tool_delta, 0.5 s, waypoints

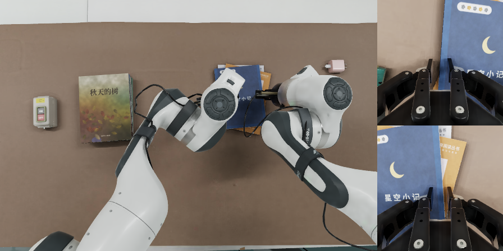R 265 832 201, -16 96 23, 99 17 1, 26. L 102 834 193, 10 96 27, 98 -15 16, 26. Camera 861, 0 99 11, 100 0 0

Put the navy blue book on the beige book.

R505490517502503500501 L499515512498501500501
